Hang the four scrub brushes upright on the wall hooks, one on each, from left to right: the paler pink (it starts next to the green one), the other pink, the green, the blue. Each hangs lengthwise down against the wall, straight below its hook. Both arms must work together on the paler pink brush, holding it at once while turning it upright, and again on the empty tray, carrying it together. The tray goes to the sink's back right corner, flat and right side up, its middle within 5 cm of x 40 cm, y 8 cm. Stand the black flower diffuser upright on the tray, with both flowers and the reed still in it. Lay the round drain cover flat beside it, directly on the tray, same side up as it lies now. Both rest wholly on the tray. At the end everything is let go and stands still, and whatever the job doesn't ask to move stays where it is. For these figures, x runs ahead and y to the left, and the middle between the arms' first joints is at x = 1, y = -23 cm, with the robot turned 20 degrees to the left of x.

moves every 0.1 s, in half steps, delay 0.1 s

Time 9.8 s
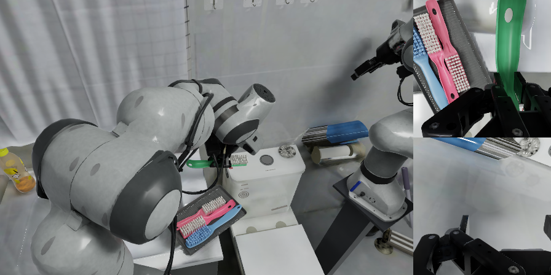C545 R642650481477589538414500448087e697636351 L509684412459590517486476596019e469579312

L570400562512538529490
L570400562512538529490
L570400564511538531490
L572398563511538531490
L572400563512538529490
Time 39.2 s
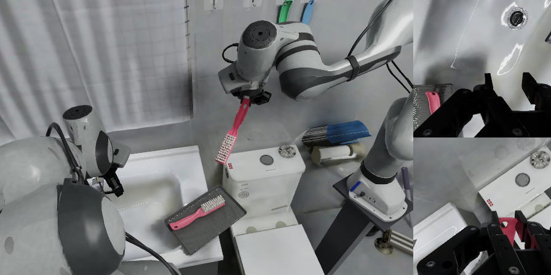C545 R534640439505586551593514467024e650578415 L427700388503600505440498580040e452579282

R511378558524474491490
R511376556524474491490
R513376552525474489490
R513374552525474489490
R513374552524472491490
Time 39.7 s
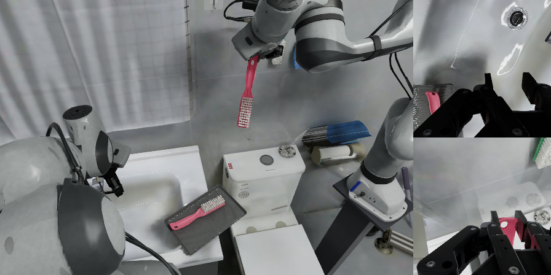C545 R537608453497572569599509494024e658578412 L427700388503600505440498580040e452579282

R515374551526472491490
R513386546524474491490
R512400542521476492490
R505430531514484496490
R506454521509490497490
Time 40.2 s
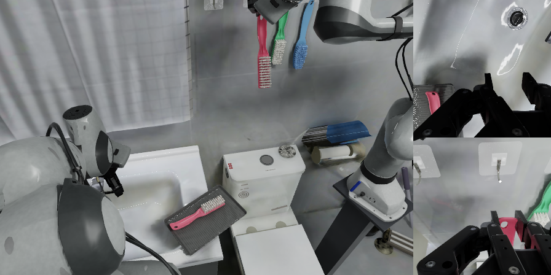C545 R541581464485559580598501517024e664578410 L427700388503600505440498580040e452579282

R498484508505496497490
R496492505
R497498503
R497498503
R497498503
R497498503
R497498503
R497498501
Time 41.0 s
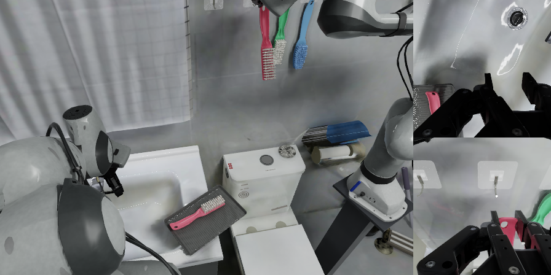C545 R541579465485557580598499519024e665578409 L427700388503600505440498580040e452579282

hold
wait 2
R492498518
R487496540
R484500551
R486502544
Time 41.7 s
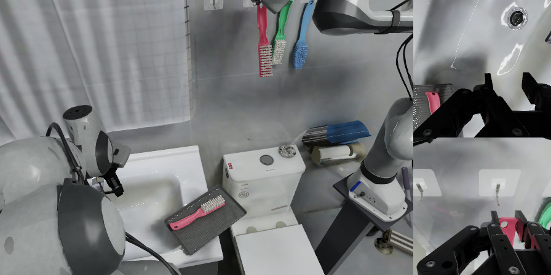C545 R539578471485557581598499519024e664578411 L427700388503600505440498580040e452579282

R491506527
R496506520
R497510516
R497512516
R496514518504500501490
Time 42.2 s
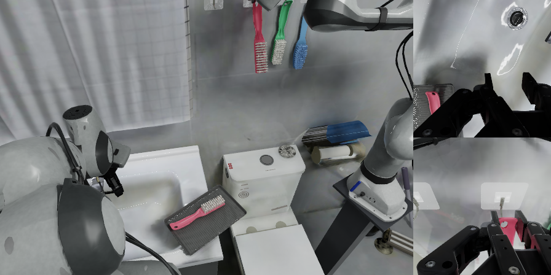C545 R538581476485557580598499519024e663578412 L427700388503600505440498580040e452579282

R498514518510500503490
R500514513522500505490
R502510507530500505490
R501508503536500507490
R503506505537500508490
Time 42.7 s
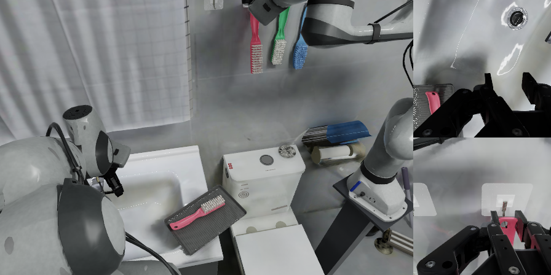C545 R537583479483540590598499519024e666578409 L427700388503600505440498580040e452579282

R503506505537500508490
R503506503537500508490
R501504503532500506490
R503504505525500506490
R501500503513500504490
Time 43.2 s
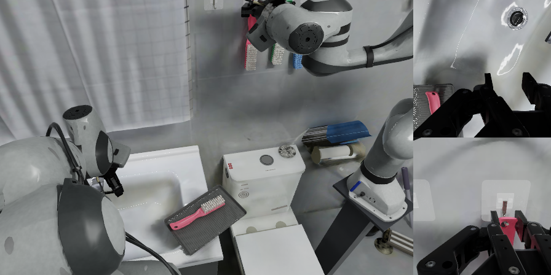C545 R537584480481511598598500519024e669579405 L427700388503600505440498580040e452579282

hold
hold
hold
hold
hold
R502502501501500498522
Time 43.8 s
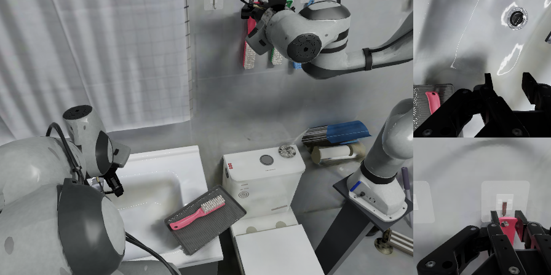C545 R537584480481508598598500519024e669579404 L427700388503600505440498580040e452579282

R502502501500500500522
R501500498500500500522
R501500498500500500515
R505502478500500500507
R510502457
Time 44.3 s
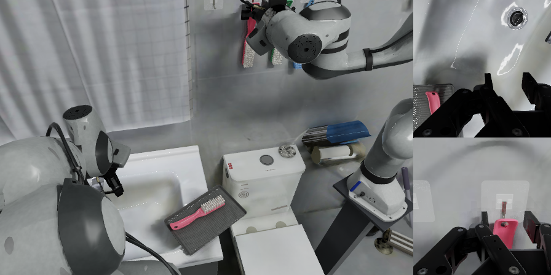C545 R537584479481508598598500519046e669579404 L427700388503600505440498580040e452579282

R512512428493502502500
R512526416489502503500
R494562435472506508500
R480592458460508514500
R462616473448510517500
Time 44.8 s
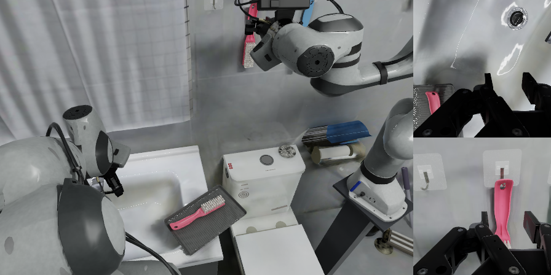C545 R537596462482525595598509516046e669580403 L427700388503600505440498580040e452579282

R458622468446510518500
R460626460444510518500
R462626463443510520500
R462626463445510520500
R463626459446510518500
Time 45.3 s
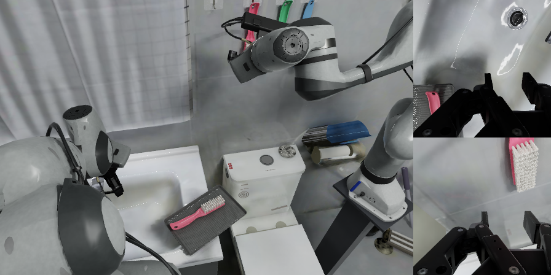C545 R526629453482566573595531496046e658578410 L427700388503600505440498580040e452579282

R467626454448512517500
R467626452449514515500
R470624444451516514500
R471622438453518514500
R475618435456520511500 L522508497
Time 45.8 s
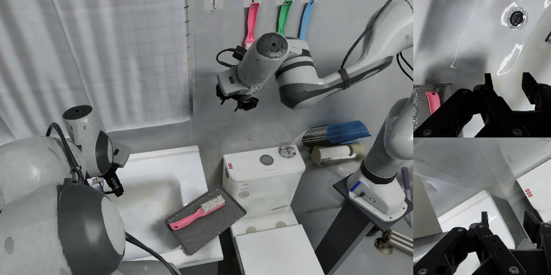C545 R518661439478589539587536467046e649578416 L427700388503600505440498580040e452579282

R478620432457520509500 L544518493497502501500
R477616428460522508500 L581534488
R478614426460522508500 L601540486499502502500
R482612419462524507500 L610544483499502502500
R483612417463524505500 L608542484497502501500
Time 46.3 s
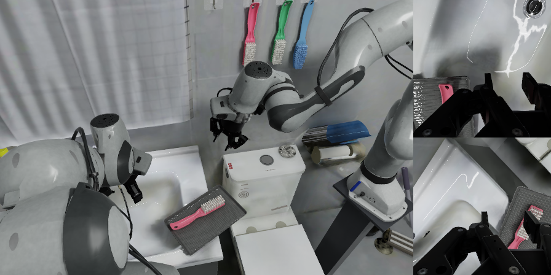C545 R512691421476597509574524438046e636582423 L447708384502600503443499582040e453579284

R485612415465524504505 L604542485497502501500
R484610417463526503505 L605546487497502501500
R486600426468524502500 L605544485497502501500
R486590431472520502500 L604542485498502499500
R491560451480514502500 L577532489
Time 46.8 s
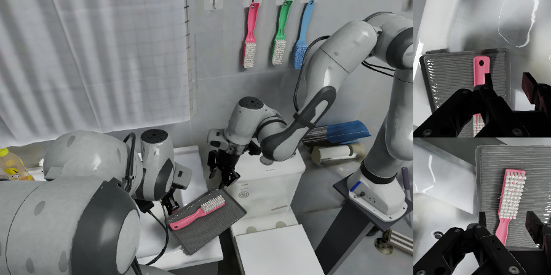C545 R509717401473595485558504418051e620589429 L474719380500600500445500583040e456577291

R493538468487508500500 L552524494500502500500
R499514489 L520510498
R501504492 L508502501
R501502496
R503504499
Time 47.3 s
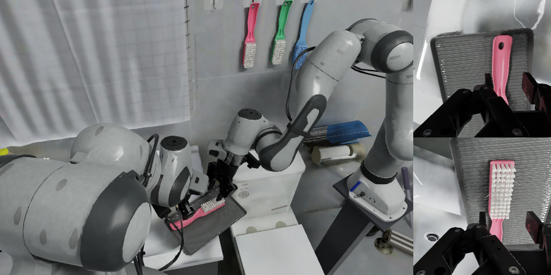C545 R507722397471594481555500416051e614592431 L480722379500600500446500584040e458577297

R503504497
R503504497
R503504497
R503504497
R503504497
R503502499
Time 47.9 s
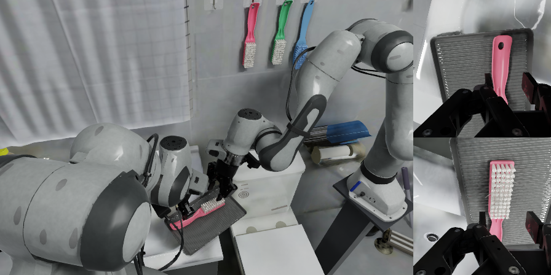C545 R508722397472594481555500416051e614593431 L480722379500600500446500584040e458577298

hold
hold
R500526500 L500522500
R499550502 L500546500
R497562501 L501566504
R496552501 L500566506
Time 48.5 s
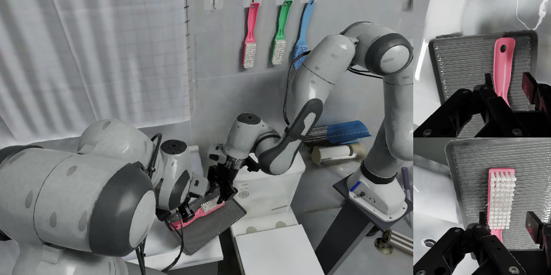C545 R508730397472594481555499416051e610596431 L480729379500600500446500584040e459578304

R496538501 L500548506
R496536499 L499536504
R497532501 L501526503
R497528501 L499524502
R498512499 L501516503
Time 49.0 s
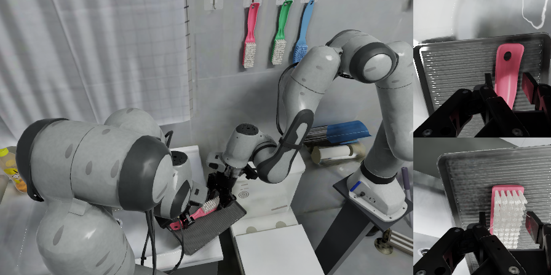C545 R508739397472594481555499416051e605601431 L480738379500600500446500584040e462579317

R497504497 L501506503
R498500499499500502460 L501502503500500500460
R500500500500500500460 L500502500500500500460
R500502500500500500460 L500502500500500500463
R500500500500500500460 L500502500500500500473
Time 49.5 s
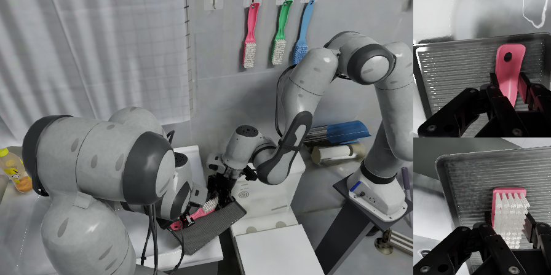C545 R508739397472594481555499416032e604601431 L480739380500600500446500584026e463580319

R500500500500500500468 L503502499500500500474
R500500500500500500469 L503502499500500500475
R500474500500500500469 L503474499500500500475
R500446500 L501448498
R500430500 L503430499
